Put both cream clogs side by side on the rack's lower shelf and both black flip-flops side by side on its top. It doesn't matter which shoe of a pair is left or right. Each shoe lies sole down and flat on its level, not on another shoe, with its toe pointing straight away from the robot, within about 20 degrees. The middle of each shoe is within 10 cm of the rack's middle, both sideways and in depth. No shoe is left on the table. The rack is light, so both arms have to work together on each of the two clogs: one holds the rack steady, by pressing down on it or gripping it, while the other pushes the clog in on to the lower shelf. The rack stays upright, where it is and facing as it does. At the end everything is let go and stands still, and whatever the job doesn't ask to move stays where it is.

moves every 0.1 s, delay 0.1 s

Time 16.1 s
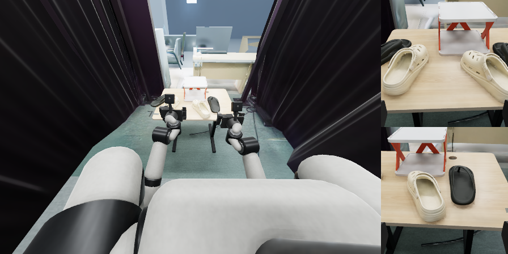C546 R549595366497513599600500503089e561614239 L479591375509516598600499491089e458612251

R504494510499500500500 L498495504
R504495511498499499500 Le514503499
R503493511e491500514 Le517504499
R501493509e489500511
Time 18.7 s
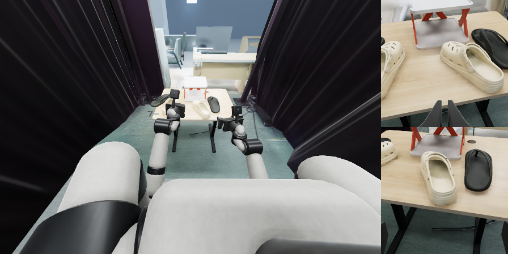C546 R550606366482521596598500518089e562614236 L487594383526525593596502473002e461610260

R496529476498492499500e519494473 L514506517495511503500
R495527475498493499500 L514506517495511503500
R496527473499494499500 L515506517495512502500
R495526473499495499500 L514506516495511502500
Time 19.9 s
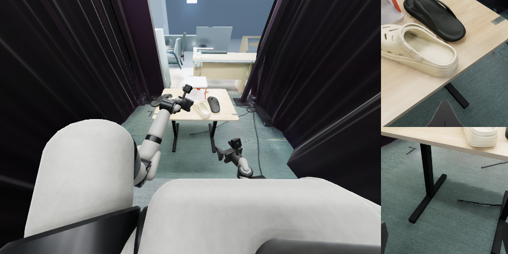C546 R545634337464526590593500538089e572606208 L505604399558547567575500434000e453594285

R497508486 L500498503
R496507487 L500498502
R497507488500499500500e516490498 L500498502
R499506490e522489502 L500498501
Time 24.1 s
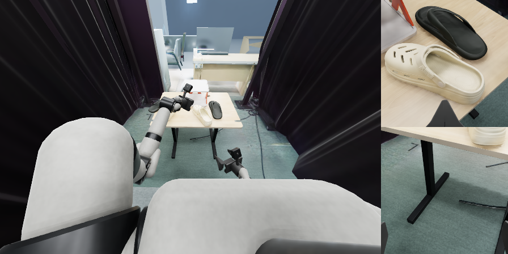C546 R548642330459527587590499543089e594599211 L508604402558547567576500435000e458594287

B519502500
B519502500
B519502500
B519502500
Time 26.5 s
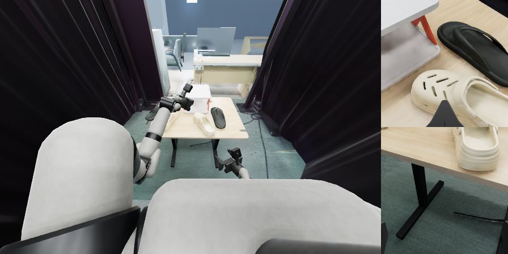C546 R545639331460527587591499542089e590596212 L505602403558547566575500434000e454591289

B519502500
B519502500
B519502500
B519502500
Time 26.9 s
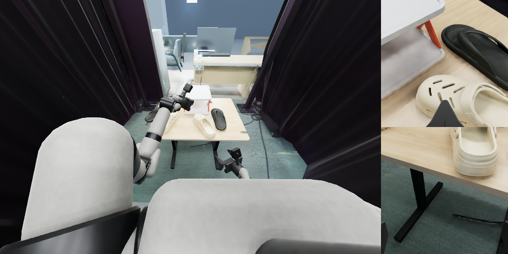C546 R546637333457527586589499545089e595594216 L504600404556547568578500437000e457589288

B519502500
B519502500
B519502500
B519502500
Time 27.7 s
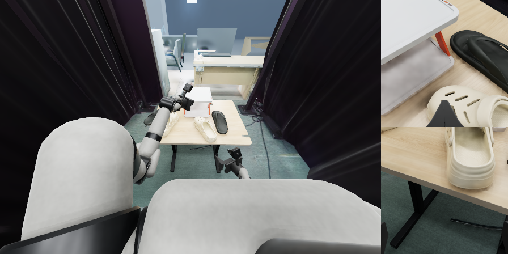C545 R545636331459527587590499543089e591593212 L505599403558547567576500435000e455588288

B519502500
B519502500
B519502500
B519502500
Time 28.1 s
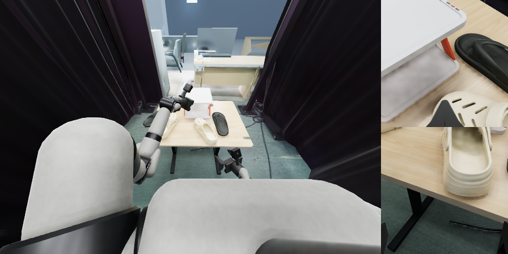C546 R545633334459527587590499543089e592591215 L505596405557547567576500435000e456585290

B519502500
B519502500
B519502500
B519502500
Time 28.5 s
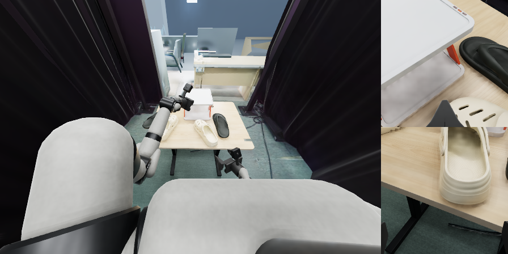C546 R544643332458527587590499544089e592600213 L503605403557547568577500436000e455595288

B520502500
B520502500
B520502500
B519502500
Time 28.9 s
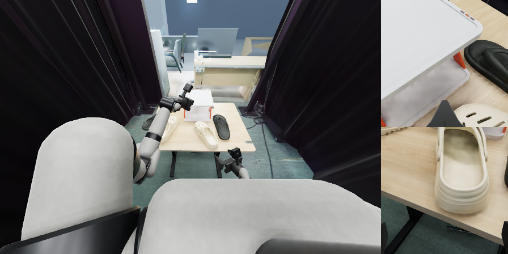C545 R546638334459527587590499543089e592595214 L506600405558547567576500435000e456590290

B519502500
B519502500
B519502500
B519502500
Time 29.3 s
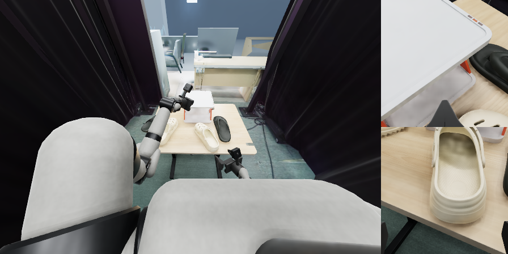C546 R546638332459527587590499543089e593595213 L506600404558547567576500435000e456590289

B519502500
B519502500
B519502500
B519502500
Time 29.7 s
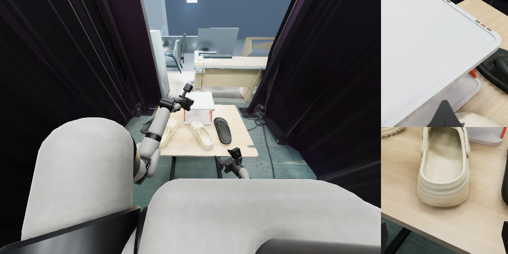C546 R545639331459527587590499543089e592596212 L505602403558547567576500435000e455591288

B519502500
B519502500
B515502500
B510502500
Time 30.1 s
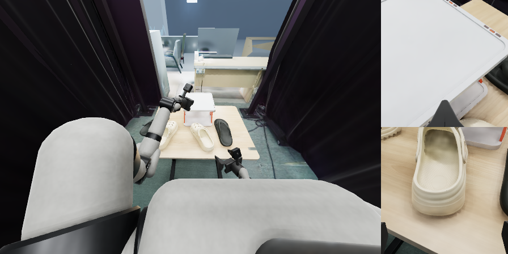C546 R541638337458527586590499544089e589596218 L500601408557547568577500436000e452590292

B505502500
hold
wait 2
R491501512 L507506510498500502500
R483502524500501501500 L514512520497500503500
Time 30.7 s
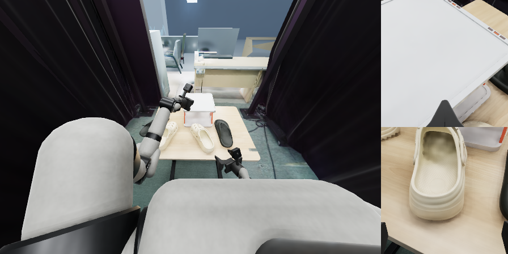C546 R546638335459527587590500543089e592596217 L507601407558548566576499435000e457589293

R488498521 L515506515
R491498524502503499500e496509524 L514501515499501502500
R484505527e490512528 L514507520497500504500
R479505532500502500500 L518510523496500504500
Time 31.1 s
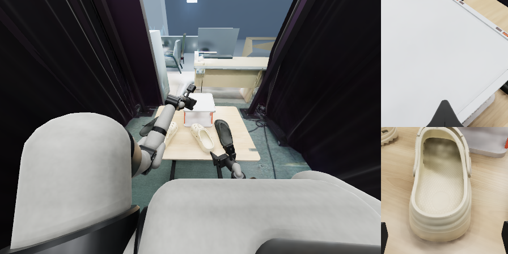C546 R539641344460527588591500541089e589601226 L512607415555554564576499435000e464583300

R486506533500502500500 L521508521497501503500
R487514530498501499500 L518510520497501504500
R490517525 L513513512
R489511523 L509513507
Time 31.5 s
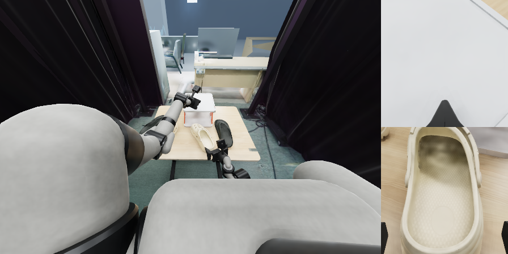C546 R535647355463530588592499539089e582606236 L519614422553559560576499434000e471575307

R489506521 L503516501
R488506519e481507515 L499522496498500500500
R491500512e486504507 L498520494497500500500
R496497505 L496524491495499500500
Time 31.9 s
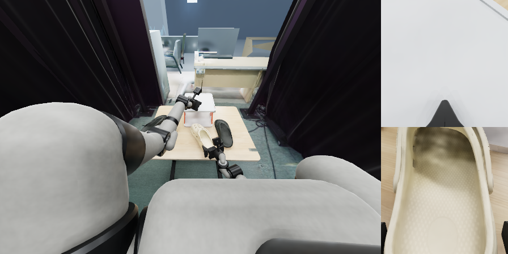C546 R532651361463530588592500539089e578608242 L519617423554558561575500434000e474574309

R499497502500499501460 L495529488494499501500
R499497501500499500460 L493535485492499501500
R498498501500499500460 L493533486493499501500
R499498501500500500460 L493533486493499501500
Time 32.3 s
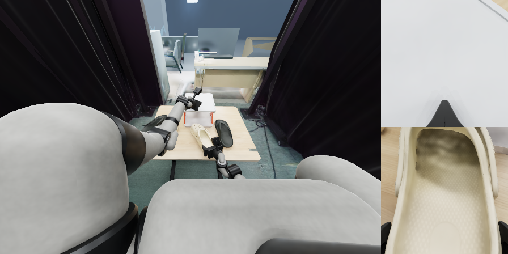C546 R531651362462530588592500539080e577609242 L520617423554558561576499435000e474574309

R500488498501501500460 L493533486493499501500
R501477494501502500460 L493533486493499501500
R504479491502509501490 L493533486493499502500
R505490489502516501490 L493533486493499502500
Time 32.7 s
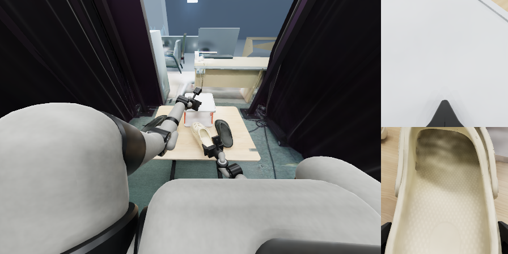C546 R532645361465529589593499537079e576609239 L520617423554557561576499435000e475574309

R503500486501519501490e460508474 L493533486493499502500
R499499487501518502490e451507474 L493533486493499502500
R500496508501516502490 L493533486493499502500
R500497522501512501490 L493533486493499502500
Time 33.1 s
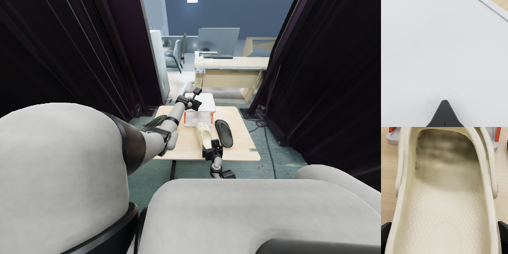C546 R533646356486528595599499515079e564611232 L520617423554557561576499435000e475574309

R499492525502507501490e473504517 L493533486493499502500
R499493512502503501490e487501508 L493533486493499502500e499506496
R498497510501502501490 L493533486493499502500
R500500512 L493532486493499502500
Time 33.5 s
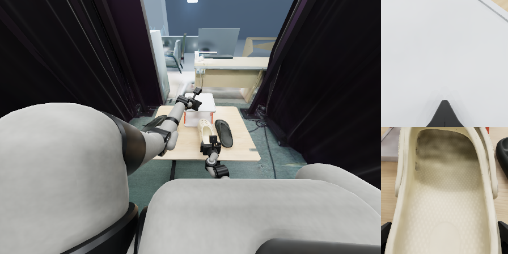C546 R532645363494527596600500507079e556612238 L520617423554557561576499435000e475574309

R500497516 L492533486493499502500
R500493515501502501490 L493533486493499502500
R501494513 L493533486493499502500
R502497510501503500490 L493533486493499502500
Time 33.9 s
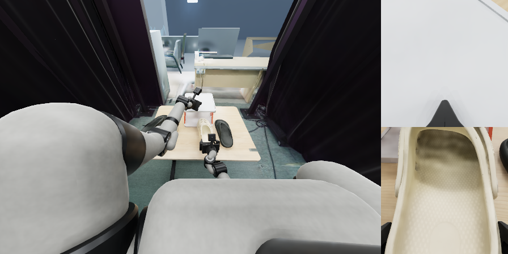C546 R531645367494527596600500506079e555612241 L520617423554557561576499435000e475574309

R502498509 L492533486493499502500
R502498509 L493533486493499502500
R502495510 L493533486493499502500
R503494508 L493533486493499502500
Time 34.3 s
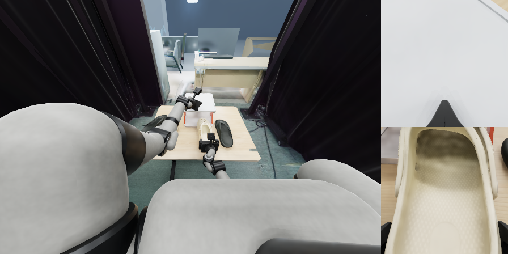C546 R530647370495528596600500505079e554612244 L520617423554557561576499435000e475574309

R503494504 L493533486493499502500
R503496502 L492533486493499502500
R503497502 L493533486493499502500
R503497502 L492533486493499502500
R503496502 L493533486493499502500
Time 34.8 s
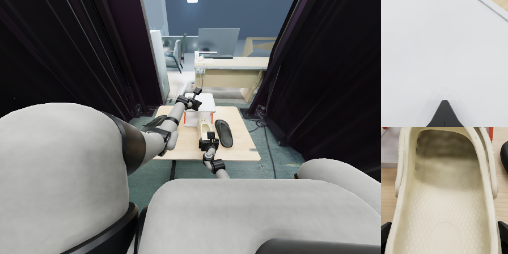C546 R531646371496527596600500505079e554612245 L520617423554557561576499435000e475574309

R502496502 L492533486493499502500
R501497501 L492533486493499502500
R501498501 L493533486493499502500
L493533486493499502500
L492533486493499502500
L493533486493499502500
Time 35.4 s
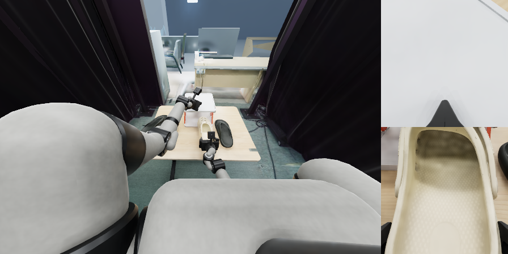C546 R531646371496527596600500504079e553612246 L520617423554557561576499435000e475574309

L493533486493499502500
R500500512499502500490 L493533486493499502500
R500500512e495499512 L493533486493499502500e499506496
R499498521e493498520 L492533486493499502500
R499503526499501500490 L492533486493499502500
R499504534499502500490 L493533486493499502500
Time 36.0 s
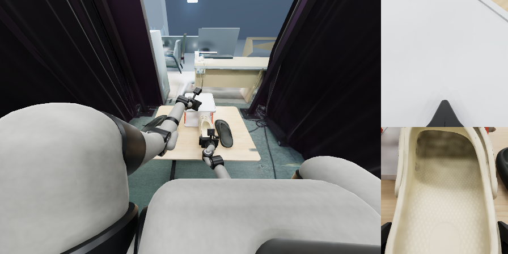C546 R532646379500528596600500500079e551611253 L520617423554557561576499435000e475574309

R496500538500502500490 L493533486493499502500
R496500539 L492533486493499502500
R497497526 L493533486493499502500
R498498525499501500490 L493533486493499502500
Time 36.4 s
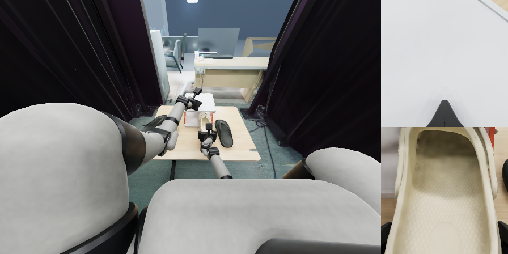C546 R532647391502528596600499498079e547609266 L520617423554557561576499435000e475574309

R498503530 L492533486493499502500
R498501524e480487523 L492533486493499502500
R498499521e480487520 L492533486493499502500
R497503520 L492533486493499502500
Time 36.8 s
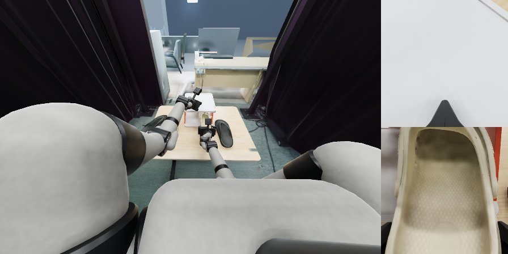C546 R533648401504528596600499497079e543603278 L520617423554557561576499435000e475574309

R497500523 L492533486493499502500
R498500514 L492533486493499502500
R500500511e493488514 L492533486493499502500
R499502511e493487516 L492533486493499502500
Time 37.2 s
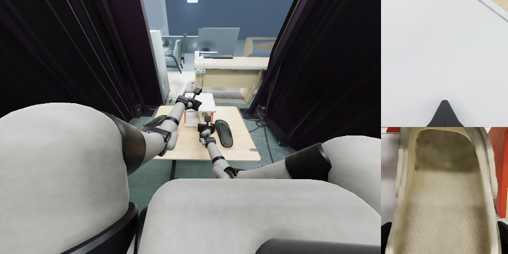C546 R532648408503528596600499497079e541598285 L520617423554557561576499434000e475574309

R500501511 L492533486493499502500
R499500509 L492533486493499502500
R500500507 L492533486493499502500
R500500507 L492533486493499502500
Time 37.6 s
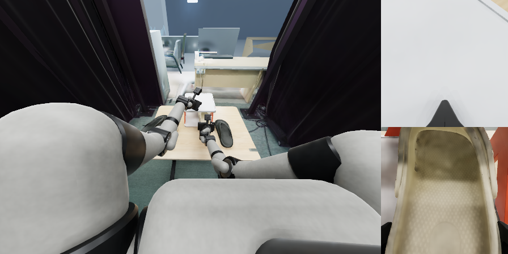C546 R532648412503528596600499497079e540593292 L520617423554557561576499434000e475574309

R500501507 L492533486493499502500
R500500508 L492533486493499502500
R500503504e499491511 L492533486493499502500e497511496
R500505501498500500514e499490510 L491533487493499502500
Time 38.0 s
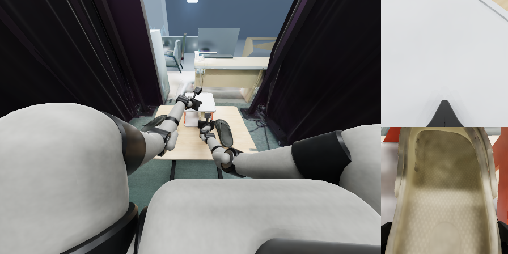C546 R533646415503528596600499497079e541588297 L520616423554558561575499434000e474574309

R499502500498500501511 L491533487493499502500
R500502499499500501511 L491533487493499502500
R500504498 L491533487493499501500
R501510495e502497502 L492533487493499501500
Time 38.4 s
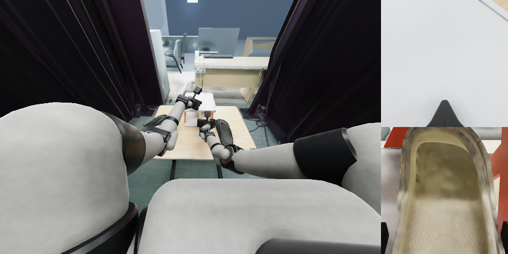C546 R533644416503527596600499497088e540586299 L520616423554558561575499434000e474574309

R500508496e502497503 L491533487493499502500
L491533486493499502500
R500496503 L491533486493498502500
R499498501 L491533486493499502500
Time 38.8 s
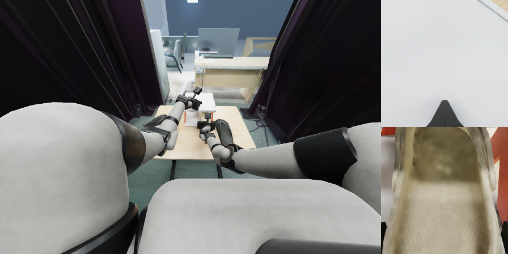C546 R533647414504530595600500496088e540586299 L520616423555557561575499434000e474574309

L492533486493499502500
Re501498502 L492533487493499502500
R500506497e502496504 L491533487493499502500
L492533486493499502500
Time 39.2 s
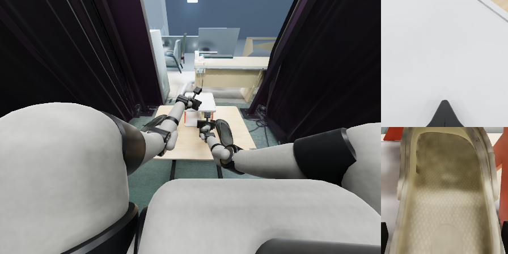C546 R532648414502531595600501497088e540586299 L520616423554557561575499434000e474574309

R502496502 L492533486493499502500
R502499501 L491533486493499502500
L492533486493499502500
L492533486493499502500
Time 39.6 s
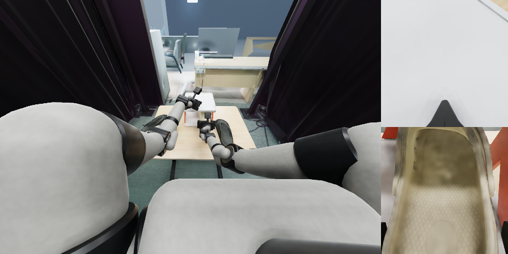C546 R533647415503529596600500497088e541586299 L520616423554557561575499434000e474574309

L492533486493499502500
L491533486493499502500
L491533486493499502500
L492533486493499502500
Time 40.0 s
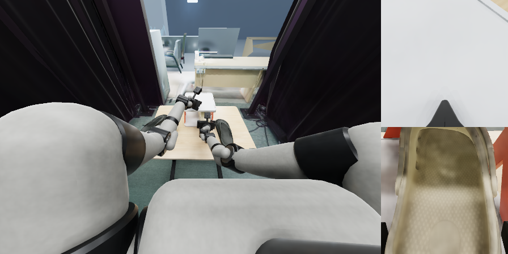C546 R532647415503529596600500497088e541585299 L520616423554557561575499434000e474574309

L492533486493499502500
R500500500e499501499 L492533486493499502500
R501499501500500499500e497506494 L491533486493499502500
R500497500500499499500e494512488 L492533486493499502500
R498495499499499499500e491517481 L492532486493499502500
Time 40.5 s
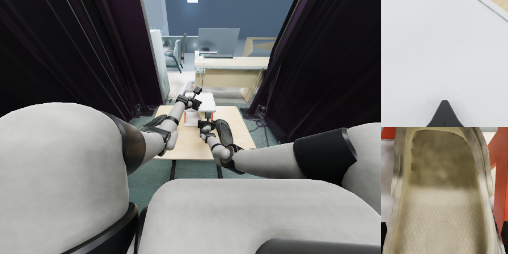C546 R534646415504528596600499496088e540587298 L520616423554557561575499434000e474574309

R496494495e489519477 L492533486493499502500
R495489493e487520474 L492533486493499502500
R495486491e487518474 L492533486493499502500
R496487490499500503500e488514476 L492533486493499502500
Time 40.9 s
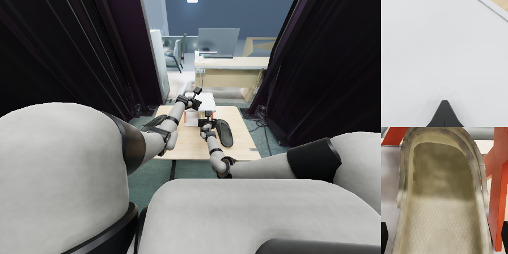C546 R534641414504529596600497497088e536594290 L520616423554557561575499434000e474574309

R496489490499500503500e490511481 L492533486493499502500
R497492493e493507487 L492533486493499502500
R496497496e496503494 L492533486493499502500
R496499498 L492533486493499502500
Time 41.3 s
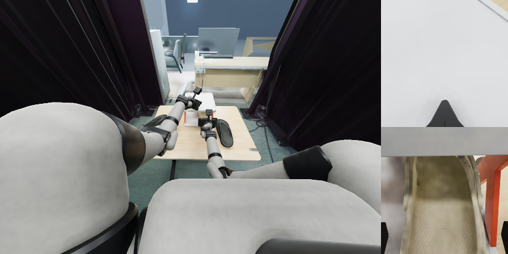C546 R534637411504529596600499496088e533598283 L520616423554557561575499434000e474574309

R496498500 L492533486493499502500
R496497501 L492533486493499502500
R496497501 L492533486493499502500
R496498500 L491533486493499502500
R497498501 L491533486493499502500
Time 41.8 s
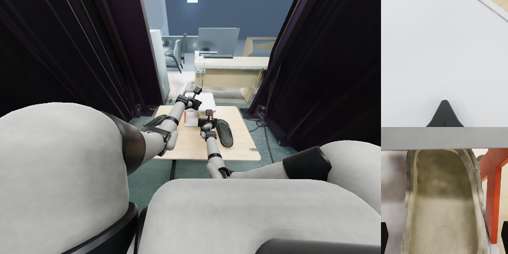C546 R533638411503530595600500497088e533598283 L520616423554557561575499434000e474574309

R499498500 L492533486493499502500
L492533486493499502500
L492533486493499502500
L492533486493499502500
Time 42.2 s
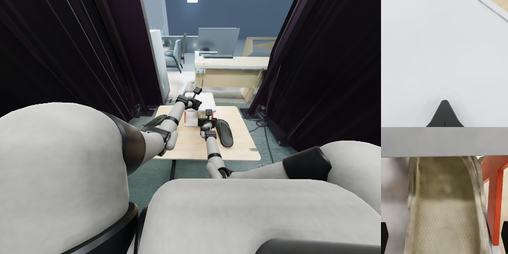C546 R533637411503529596600500497088e533598282 L520616423554557561575499434000e474574309

L492533486493499502500
R502498496500495500500 L495519492496499502500
R504496492500491500500 L498505497499500501500
R510496487500488500500 L499492496
R511500484499487500500 L499478494500500501500
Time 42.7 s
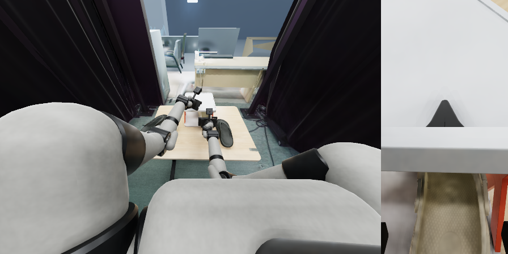C546 R533634410494529596600500506088e534600279 L520616423554558561575499434000e474574308

R509500486499490500500 L499476496
R506496489499490500460e519510487 L492484486502499500540
R503490489500488500460e521509489 L483496474502498499540
R507489489500488499460 L476505469502497499540
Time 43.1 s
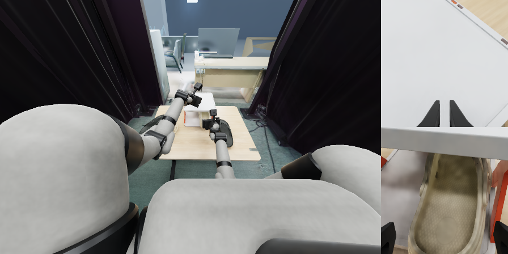C546 R535633405478530593597501522066e540605273 L520606419555556562575500434018e469578305

R505485490498490498460 L473516468500496500540
R500482490496490498460 L476518467500497500540
R498475492497490498475 L477515468501497499535
R500482495498493498495 L481513477500497500519
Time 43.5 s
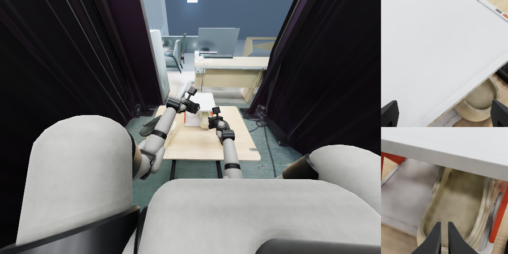C546 R536627401465534587593500537003e546607270 L511609407553554566577501437076e460589294

R501482498498493498500 L479514479500497500507
R498480499496491498500 L477512476501497499500
R499473501497490497500 L472513473502496499500
R499476502499493497500 L480516479
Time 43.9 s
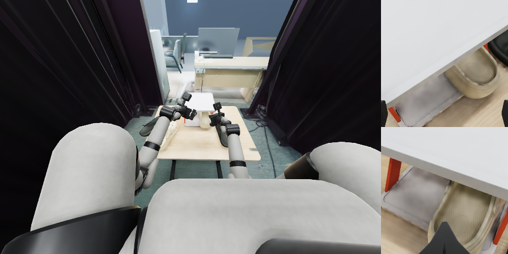C546 R535620399456539581588501547000e551607272 L502612399551552568580501439088e454595284

R497478506499494498500 L480514480501497499500
R495477510497494498500 L477509478504496498500
R496469514498494498500 L471511475505494498500
R498475512500495498500 L481517478501496498500
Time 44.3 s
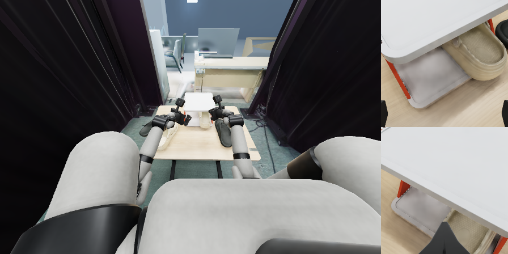C546 R533608403449542575583501556000e556603279 L492616390548547574583502444088e450601271

R498481512499496498500 L481515479501497498500
R498485515497496498500 L477509479503497498500
R497479519497495498500 L472511476503496499500
R499478515500497498500 L483516479
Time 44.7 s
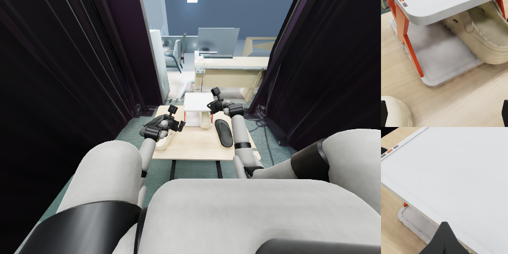C546 R530603407445545570579501562000e558599286 L483620384546543578586502449088e448604261

R504488508 L483513479501498499500
R504499502 L479509478503497498500
R504503501 L474512474503497498500
R504503501 L486515478
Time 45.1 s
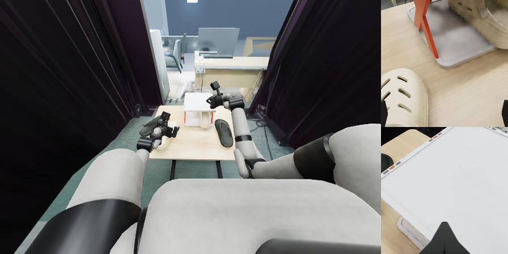C546 R529598410444545569577499563000e559595291 L474624377542540582588503453088e447606250

R505503501 L484512479501498498500
R505502501 L481508479503498498500
R504501501 L474513474503496498500e499497469
L486514479e497496478
